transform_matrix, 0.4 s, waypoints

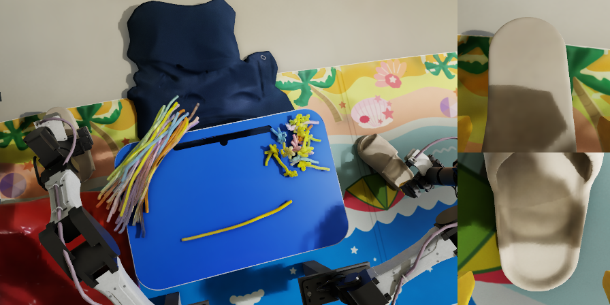R 238 -637 -152, 9 11 -99, 55 -83 -5, 94. L 559 459 -126, 56 13 -82, 17 -98 -3, 94. Camera 331 137 952, 9 -15 -99, -19 -97 13
right matrix: 0.829 0.553 0.085 0.238 0.544 -0.832 0.111 -0.637 0.132 -0.045 -0.990 -0.152; gripper: 0.094
left matrix: 0.808 0.173 0.564 0.559 0.121 -0.984 0.128 0.459 0.577 -0.035 -0.816 -0.126; gripper: 0.094

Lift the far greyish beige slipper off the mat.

right matrix: 0.833 0.548 0.081 0.235 0.539 -0.836 0.106 -0.639 0.126 -0.045 -0.991 -0.179
left matrix: 0.783 0.164 0.599 0.566 0.138 -0.986 0.091 0.470 0.606 0.012 -0.795 -0.146
